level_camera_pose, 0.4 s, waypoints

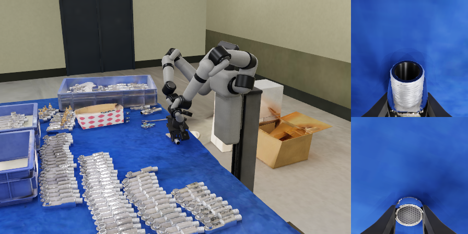R 5 765 1846, 0 100 0, 70 0 -72, 22. L 0 757 1735, -13 96 26, -92 -1 -40, 28. Camera 780, 0 34 94, 100 0 0
R501691711500600500570500428022 L500689684487596526408499460028

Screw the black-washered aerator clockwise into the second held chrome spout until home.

R498684710501600498570498428011 L500689684487596526408499460016
